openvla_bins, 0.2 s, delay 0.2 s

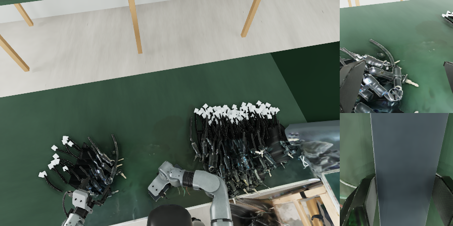R -15 311 1006, -3 54 84, -71 -60 36, 49. L -276 272 864, 34 -69 64, 94 27 -20, 82. Camera 1054, 1 -45 -89

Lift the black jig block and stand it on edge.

128 127 126 128 128 127 25 128 128 128 128 128 128 255
